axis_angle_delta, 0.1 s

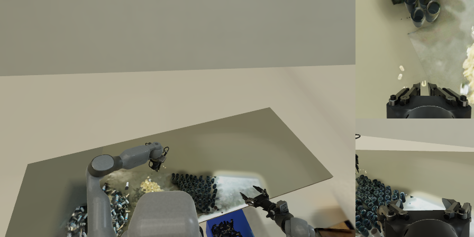R 290 -458 238, 75 31 -58, 37 -93 -1, 89. L 536 73 12, 0 0 -100, -85 52 0, 18. Camera -46 -69 1236, 67 -2 -75, -4 -100 -1

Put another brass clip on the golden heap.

left position: -0.1 0.0 -0.3; rotation: 0.03 0.04 1.00 0.4; gripper: 1.3
